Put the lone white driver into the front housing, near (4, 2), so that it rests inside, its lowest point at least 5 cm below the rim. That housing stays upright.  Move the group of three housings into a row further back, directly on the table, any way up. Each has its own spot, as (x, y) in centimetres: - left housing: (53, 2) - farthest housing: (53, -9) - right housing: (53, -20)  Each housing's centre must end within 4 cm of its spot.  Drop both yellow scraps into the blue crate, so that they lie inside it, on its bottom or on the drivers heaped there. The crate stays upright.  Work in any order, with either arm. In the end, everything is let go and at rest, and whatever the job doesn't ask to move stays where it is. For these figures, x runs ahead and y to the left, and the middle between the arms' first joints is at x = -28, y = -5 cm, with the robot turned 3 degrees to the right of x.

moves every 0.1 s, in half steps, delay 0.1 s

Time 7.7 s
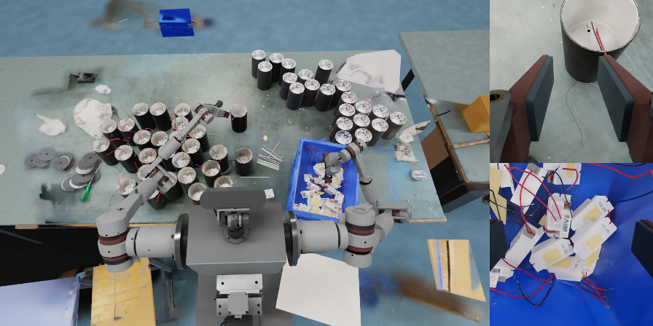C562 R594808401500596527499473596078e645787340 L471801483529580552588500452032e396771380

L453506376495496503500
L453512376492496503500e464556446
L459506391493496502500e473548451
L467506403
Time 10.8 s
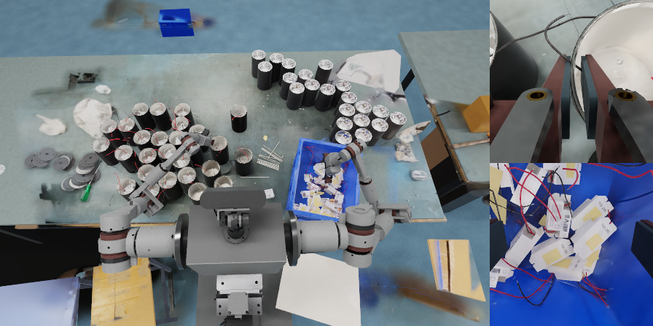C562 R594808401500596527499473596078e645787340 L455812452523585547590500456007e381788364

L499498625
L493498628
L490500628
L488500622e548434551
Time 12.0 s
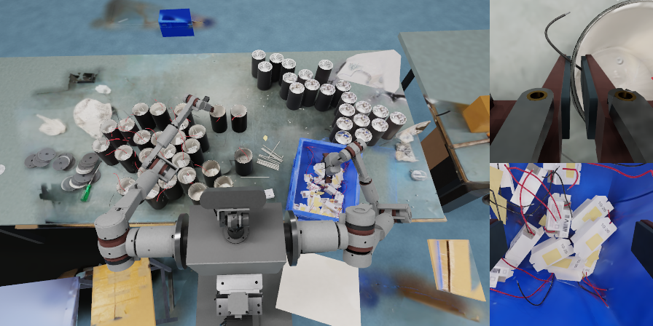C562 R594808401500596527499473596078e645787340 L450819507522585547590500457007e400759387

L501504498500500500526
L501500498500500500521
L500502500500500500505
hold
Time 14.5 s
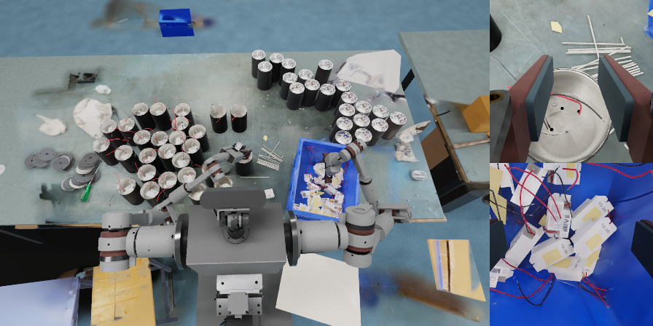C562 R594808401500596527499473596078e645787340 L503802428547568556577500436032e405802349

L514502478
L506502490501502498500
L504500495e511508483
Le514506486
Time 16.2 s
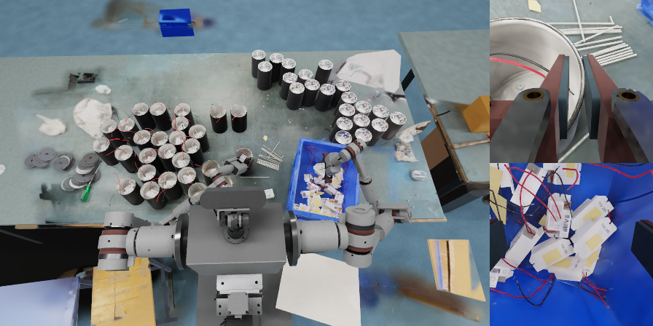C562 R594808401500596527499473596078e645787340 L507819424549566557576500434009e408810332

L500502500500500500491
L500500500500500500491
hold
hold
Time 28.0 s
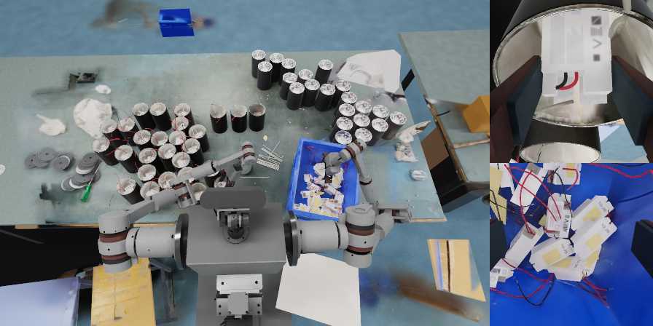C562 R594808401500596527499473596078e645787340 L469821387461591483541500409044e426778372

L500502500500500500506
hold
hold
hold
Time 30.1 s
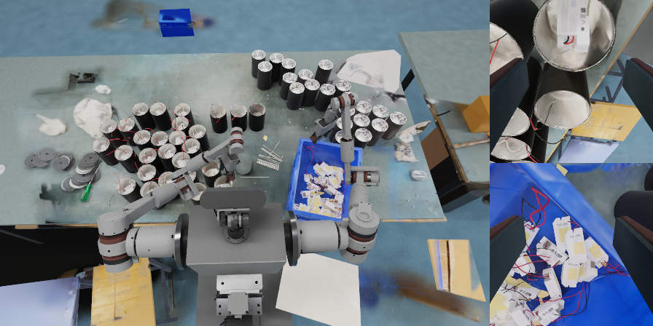C562 R589788437505599514586488550057e614774378 L474794388478597490540499409064e428770377

R484500568494560510494 L497498503
R485508558494558510491
R487516549494556510494
R488542539491540508495
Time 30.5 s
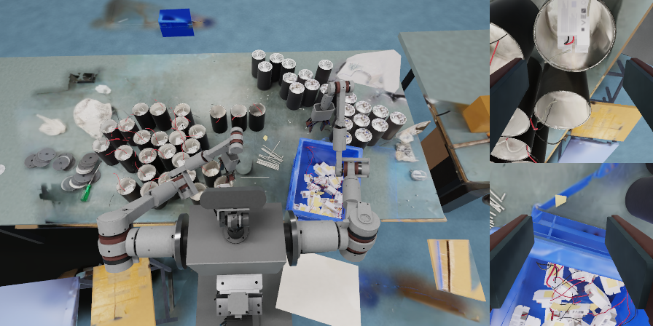C562 R586789451502600507600497506047e604769384 L474794388478597490541500409064e426769378

R488566529488524505500e462502504 Le487488512
R491598511486516504500e468524488 Le487488512
R491628492483512504500
R496628486485510503500
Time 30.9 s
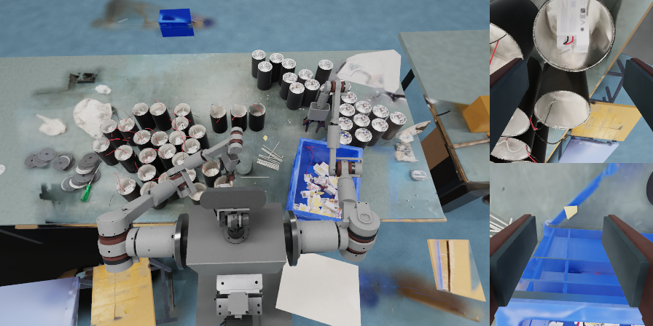C562 R585805457499600499599501487045e597770385 L474794388478597490540499409064e425768379

R496618489486510501500
R498592490487508502500
R497570492490506502500
R497544495494504500500
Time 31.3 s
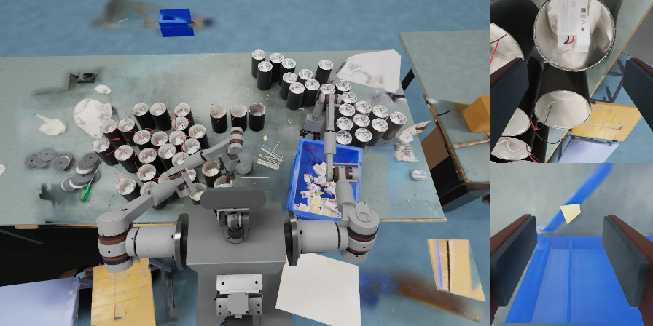C562 R584829455497599489598500480045e596775381 L474794388478597490540500409064e425767380

R497524497 Le491492508
R500510497 Le492492506
hold
hold
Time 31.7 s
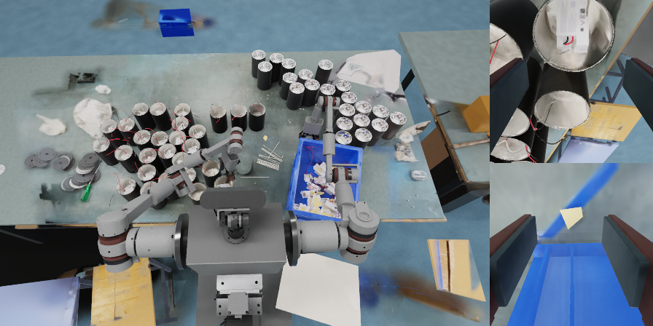C562 R584833454497599488598500479045e595776381 L474794388478597490541499409064e424767380

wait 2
R498514496497500500500
R498530487
R497544482496500502500
R498556480
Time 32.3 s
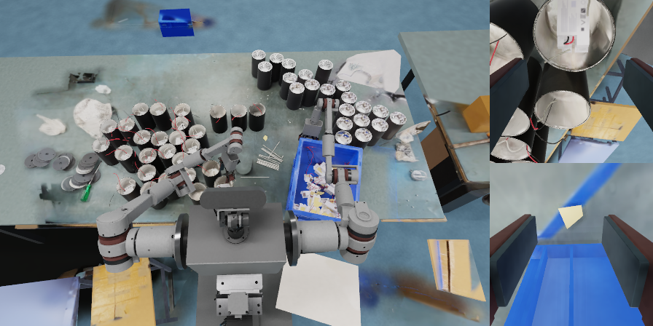C562 R584837453497599486598500479045e595778379 L474794388478597490540500409064e424766380

R499552483
R497546485
R498536490
R498528493
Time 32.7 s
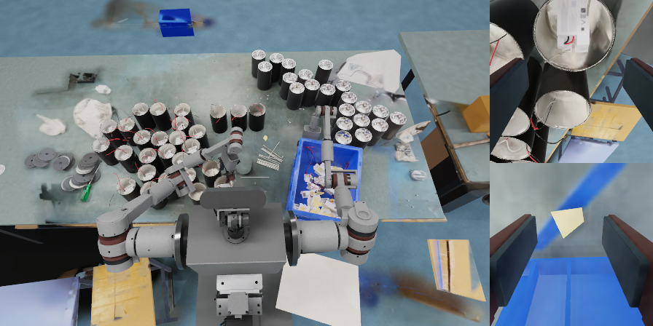C562 R584848450497599486598500478045e595782376 L474794388478597490540500409064e424766380

R498514496
hold
hold
hold
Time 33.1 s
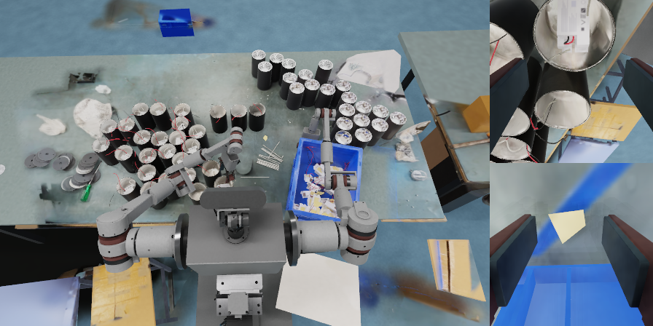C562 R584850449497599486598500478045e595783375 L474794388478597490540500409064e424766380

R500502500
R499502502
R499504502
R499506502
R500504500
R500504500
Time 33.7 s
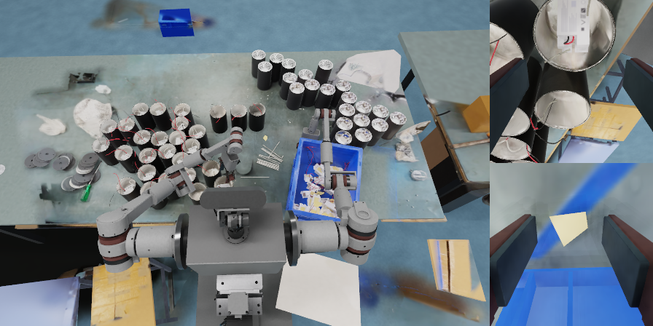C562 R583851449496599485598500478045e595783375 L474794388478597490540500409064e424766380

R500506500
R500506500
R500504500
R500504500
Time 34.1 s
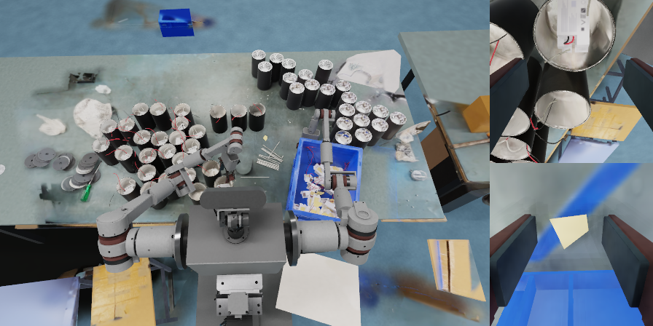C562 R583852449496599486598500478045e594783375 L474794388478597490540500409064e424766380

R500504500
R500506500
R500506500
R500506500
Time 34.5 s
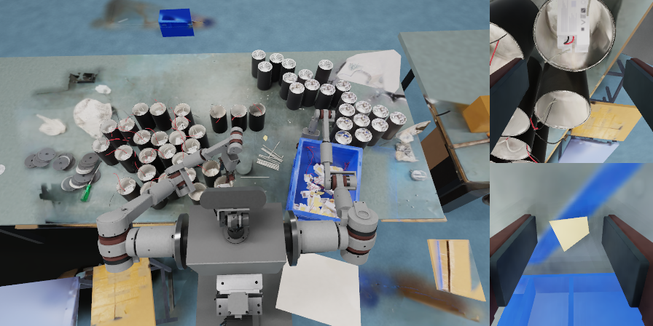C562 R583853449496599486598500478045e594783375 L474794388478597490540500409064e424766380

R500504500
R500500500
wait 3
R500498500500500500495
R500496500500500500495
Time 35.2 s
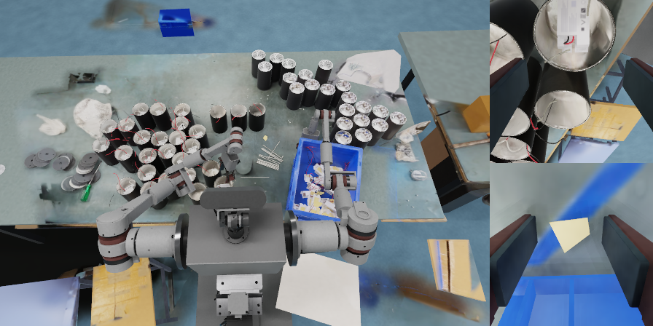C562 R583853449496599486598501478044e594783375 L474794388478597490540500409064e424766380

R500498500500500500493
R500500500500500500493
R500500500500500500493
R500500500500500500493
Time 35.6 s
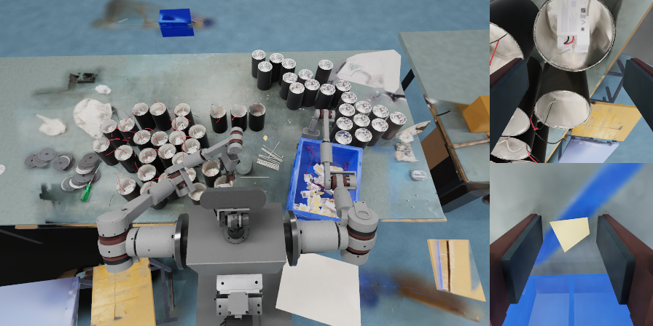C562 R583853450496599486598501478036e594783375 L474794388478597490540500409064e424766380

R500500500500500500493
R500500500500500500493
R500500500500500500493
R500500500500500500493
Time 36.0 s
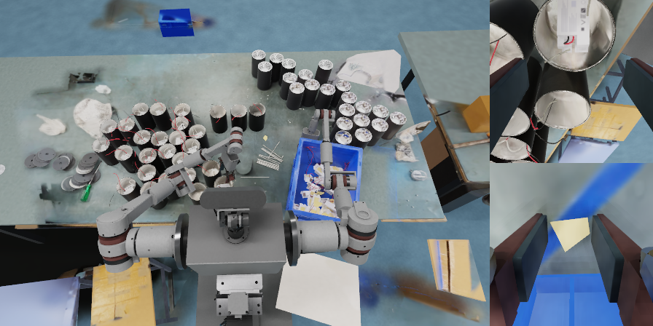C562 R583853450496599486598501478030e594783375 L474794388478597490540500409064e424766380

R500500500500500500493
R501500498500500500493
R500500500500500500493
R500500500500500500493
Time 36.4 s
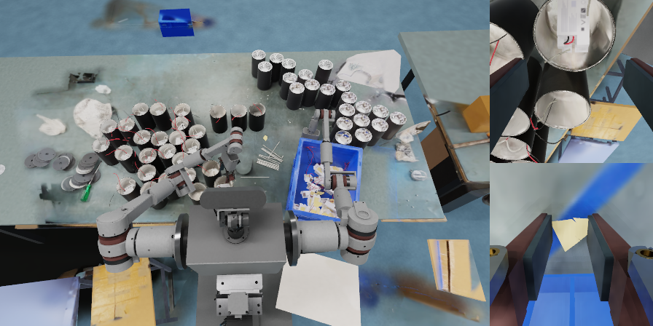C562 R583852450496599486598501478023e594783375 L474794388478597490540500409064e424766380

R500500500500500500493
R500500500500500500493
R500500500500500500495
R500500500500500500495
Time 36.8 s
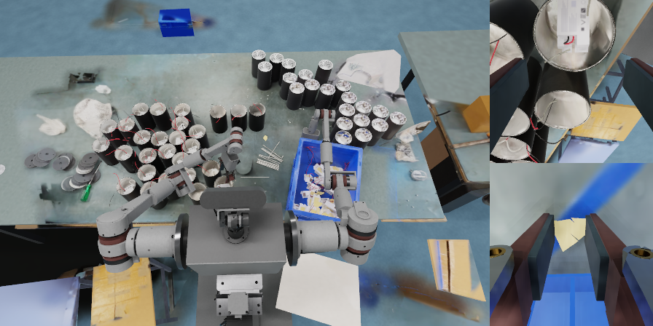C562 R583852450496599486598501478021e594783375 L474794388478597490540500409064e424766380

R501494498500500500506
R500486500
R500478500
R502470501
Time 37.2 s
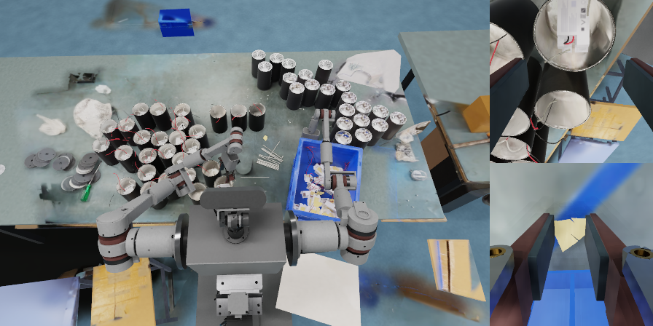C562 R583851449496599485598501478021e594783375 L474794388478597490540500409064e424766380

R502482501
hold
hold
hold
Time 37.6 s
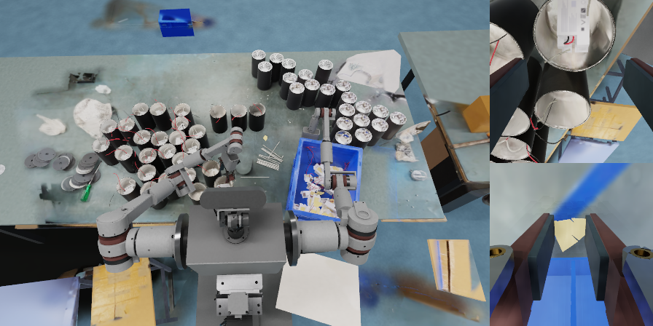C562 R583849449496599485598501479021e594783375 L474794388478597490540500409064e424766380

R502478507
R502460510503500500500
R503426515507500498500
R504398520508502497500
R506378524511498496500
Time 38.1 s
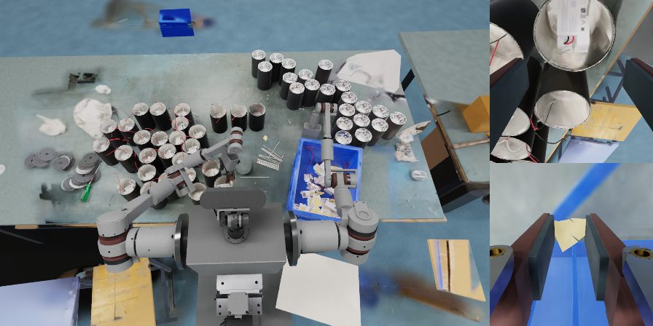C562 R583837450497599487598500479021e595780377 L474794388478597490540500409065e424766380

R506366521513494498500
R504360517515492497500
R504360511517492499500
R504372501517490499500
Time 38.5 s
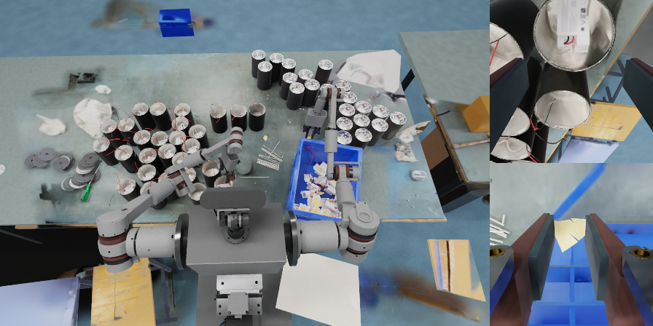C562 R584808454499600497599500483021e596773383 L474794388478597490540500409065e424766380

R503384490517490496500
R505422451507474498500
R506460416498454499500
R508488392496448499500e524540468
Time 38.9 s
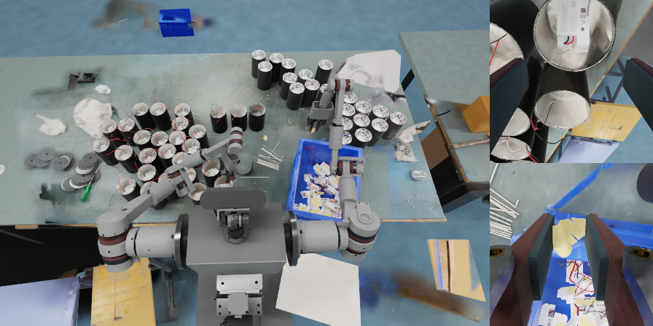C562 R584787446500600505600500501021e599769385 L474794388478597490540500409065e424766380

R506506379496446499500e524550460
R505528399496466499500
R507538424498486499500
R503534453
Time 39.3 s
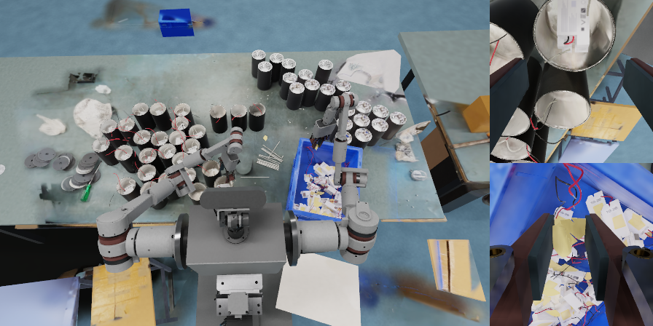C562 R585790424500600502595500532021e604779377 L474794388478597490540500409065e424766380

R502530473
R500514487500500500523
R503504497500500500523
R503502500500500500516
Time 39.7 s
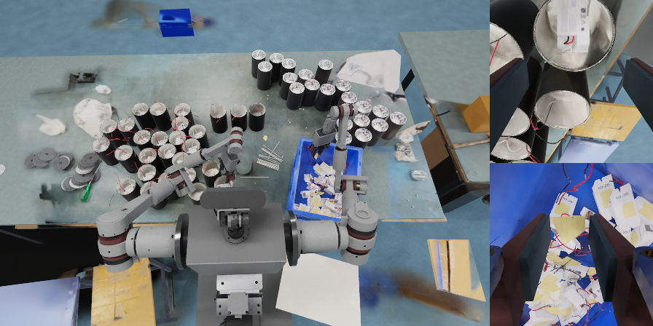C562 R585795418500600501594500534033e605784372 L474794388478597490540500409065e424766380

R500500500
hold
hold
hold
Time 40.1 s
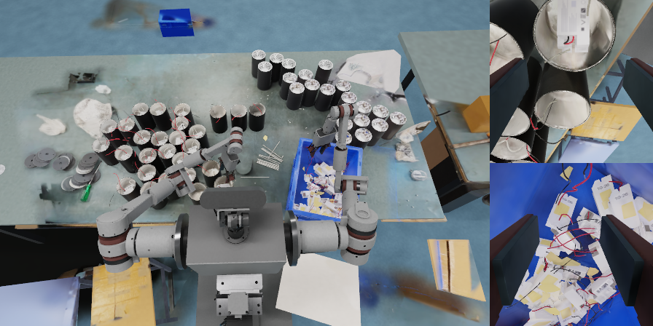C562 R585795418500600501594500534042e605784372 L474794388478597490540500409065e424766380

hold
hold
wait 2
R491486511
R482472521
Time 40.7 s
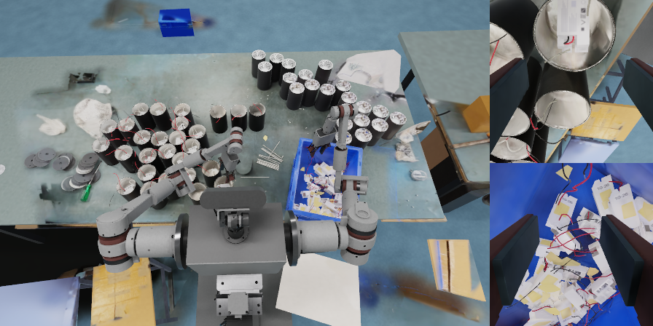C562 R585794418500600501594500533042e605784373 L474794388478597490540500409065e424766380

R457466547504506501500
R436468569510512501500
R417482585516516503500
R408496595519518503500
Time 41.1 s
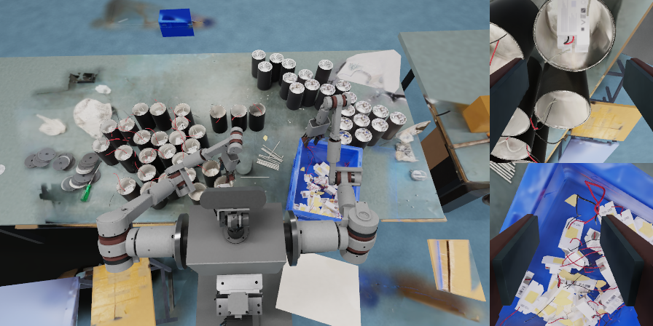C562 R575788431499600506597499526042e597778379 L474794388478597490540500409065e424766380

R405506596519520503500
R407514594520522504500
R409538588519520503500
R413556584517518501500
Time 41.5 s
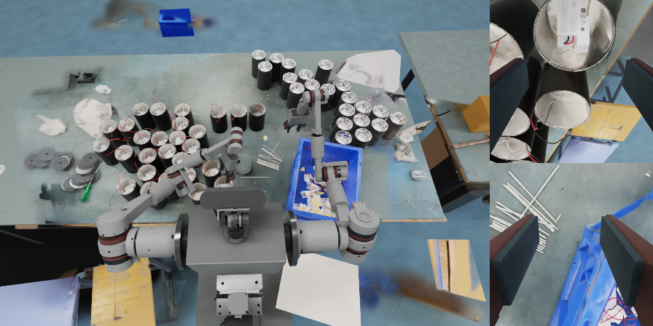C562 R556790452499598522600499509042e582776381 L474794388478597490540500409065e424766380

R423578569512510502500
R432596558506506502500e447518476
R444612547503506500500e455522472
R448620537503504500500
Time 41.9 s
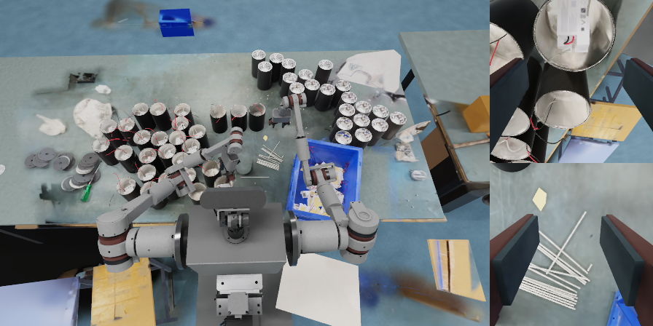C562 R541807468501595531600499500042e571779378 L474794388478597490540500409065e424766380

R455620538504504501500
R456620536503506503500
R461604530502506501500
R468590525503504500500
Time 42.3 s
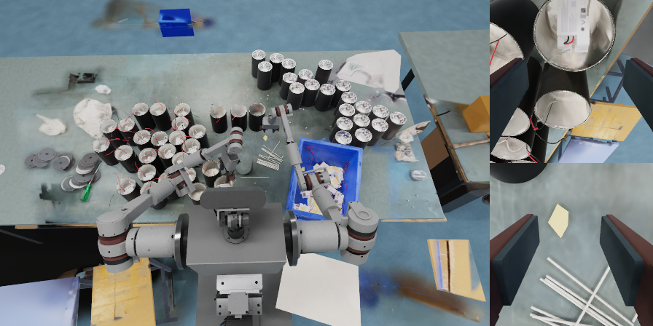C562 R531833477501594534600501495042e565781374 L474794388478597490540500409065e424766380

R479568522
R489558517
R494542513
R498532509
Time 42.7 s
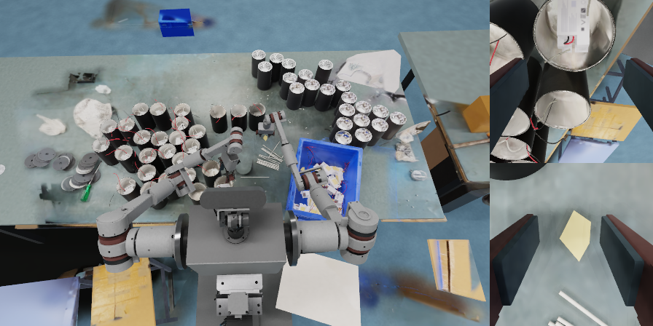C562 R528848481502594534600500494042e562780374 L474794388478597490540500409065e424766380

R497516503
hold
hold
hold
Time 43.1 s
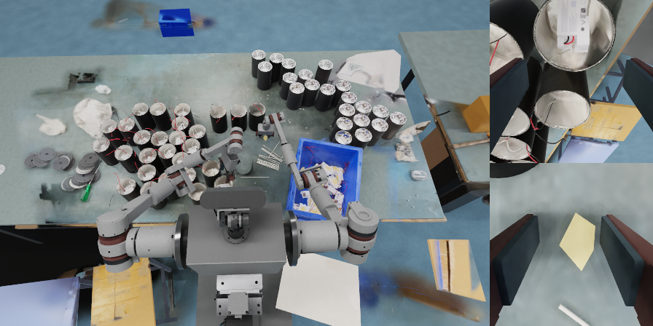C562 R527851482502594534600500494042e562779375 L474794388478597490540500409065e424766380

hold
R503500500
R504500501
R506500500
R506500500
R504502501
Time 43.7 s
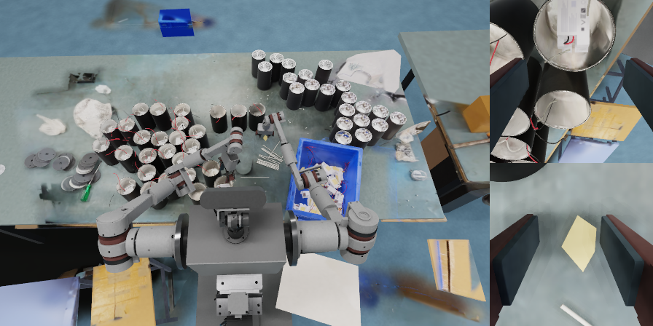C562 R527850483502594535600501494042e562779375 L474794388478597490540500409065e424766380

R507502501
R508502499
R504502498
R502504501
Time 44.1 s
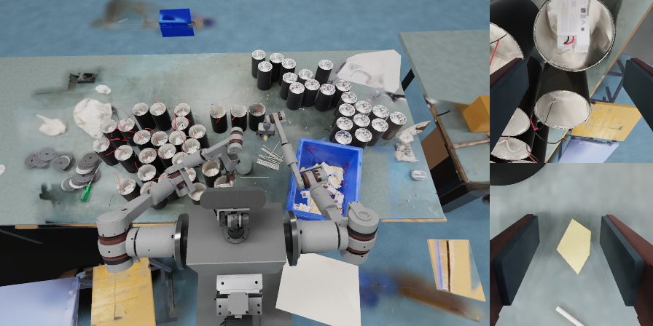C562 R528850483502594535600500494042e563779375 L474794388478597490540500409065e424766380

R502506501
R503506500
hold
R500504500
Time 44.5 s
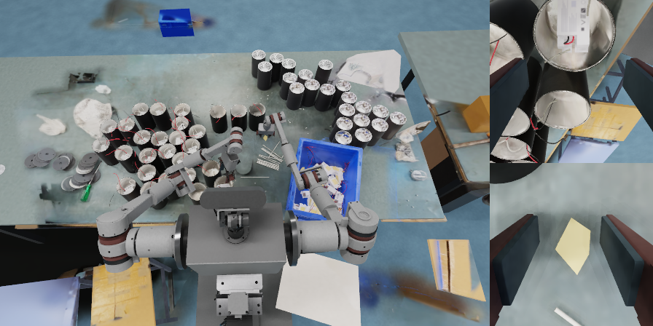C562 R528851483502594535600500494042e563780375 L474794388478597490540500409065e424766380

R500504500
R503504500
R502506501
R501506498
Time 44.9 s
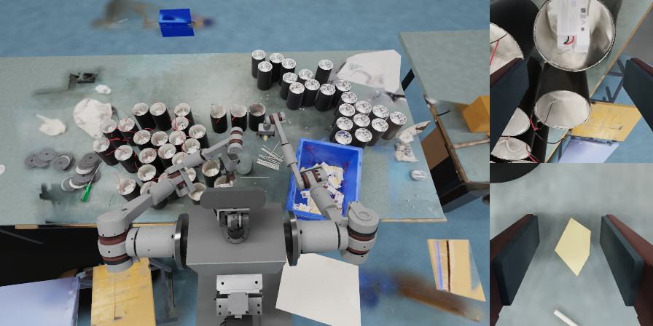C562 R528852483502594535600500494042e563780375 L474794388478597490540500409065e424766380

R501504498
R502504501
R500500500
hold
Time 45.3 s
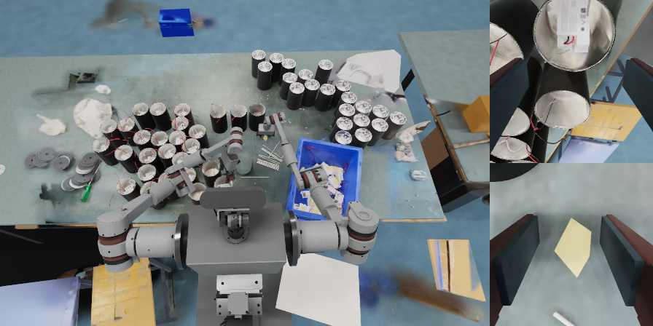C562 R528852483502594535600500494042e563780375 L474794388478597490540500409065e424766380

hold
hold
R500500500500500500495
R500498500500500500495
R501498498500500500495
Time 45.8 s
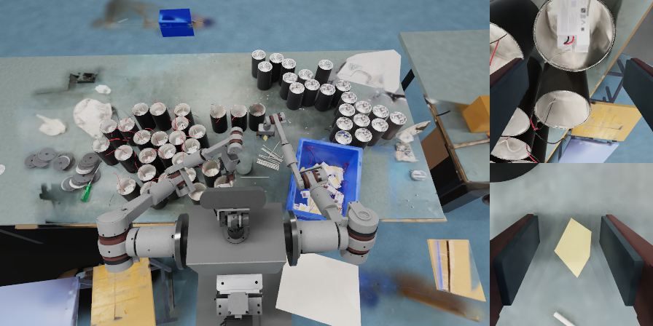C562 R528852483502594535600500494040e563780375 L474794388478597490540500409065e424766380

R503500500500500500493
R500500500500500500493
R500500500500500500493
R500500500500500500493
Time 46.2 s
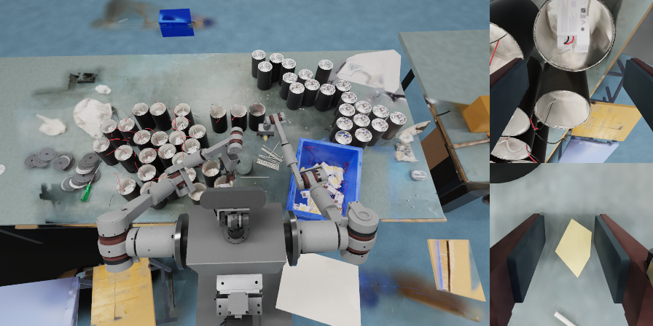C562 R528852483502593535600500494033e563780375 L474794388478597490540500409065e424766380

R500500500500500500493
R500500500500500500493
R501500498500500500493
R500500500500500500493
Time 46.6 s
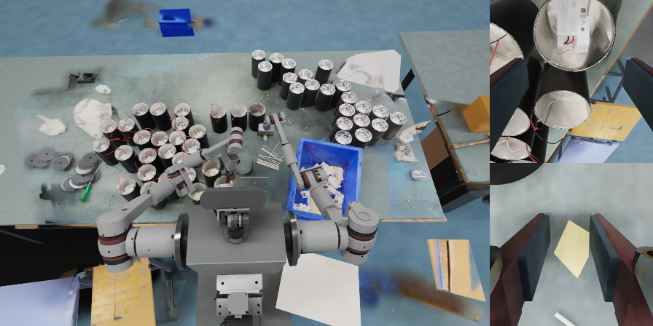C562 R528852483502593536600501494026e563780375 L474794388478597490540500409065e424766380

R500500500500500500493
R500500500500500500493
R500502500500500500493
R500500500500500500493
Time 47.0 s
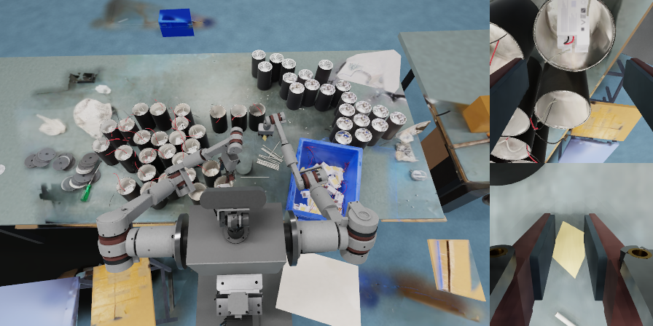C562 R528852483501593536600501494019e563780375 L474794388478597490540500409065e424766380

R501500498500500500495
R501500498500500500495
R500494500500500500506
R500488500
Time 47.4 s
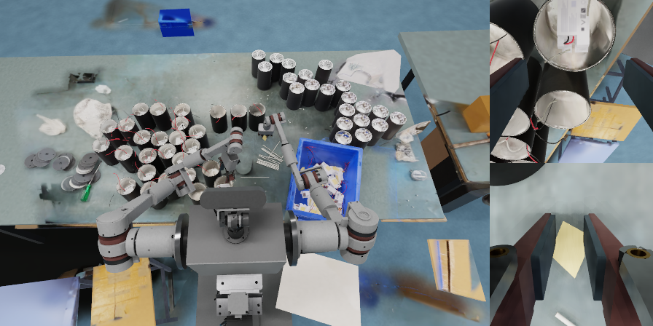C562 R528852483502593536600501494019e563780375 L474794388478597490540500409065e424766380

R502476501
R500470500
R500482503
R500494503
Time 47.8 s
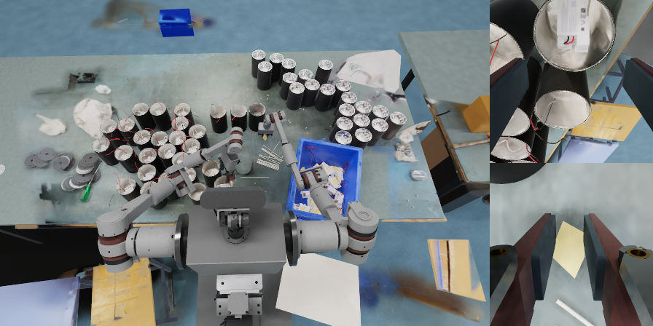C562 R528848482502594535600500494019e563780375 L474794388478597490540500409065e424766380

hold
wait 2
R505486497
R508474491498498499500
R514448483498496499500
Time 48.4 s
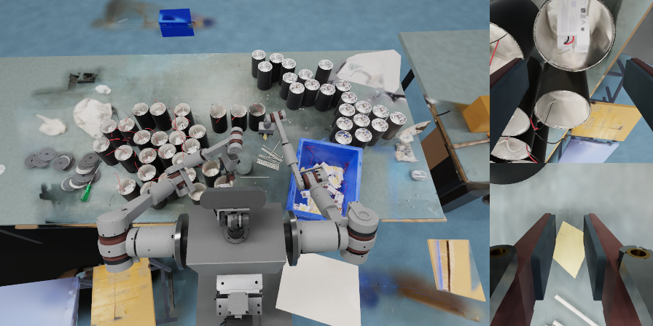C562 R529846482502594535600500494019e563780374 L474794388478597490540500409065e424766380

R521422478497494500500
R529402472497494500500
R533384468498492499500
R534380466498492499500
